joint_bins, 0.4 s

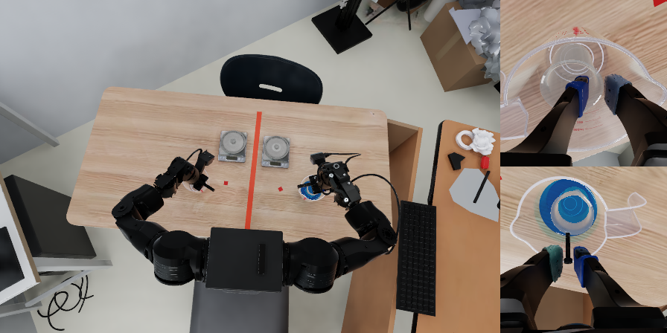R joints 43 58 -56 90 65 -11 -76, 260 -237 127, 0 0 -100, 25 -97 0, 7. L joints -43 -47 67 80 -64 -1 60, 269 181 63, 1 -12 -99, -51 -85 10, 14. Camera -7 -4 1182, 30 0 -96, 5 -100 1

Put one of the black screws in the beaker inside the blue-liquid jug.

124 123 124 117 125 131 139 0 123 119 125 144 122 132 140 37
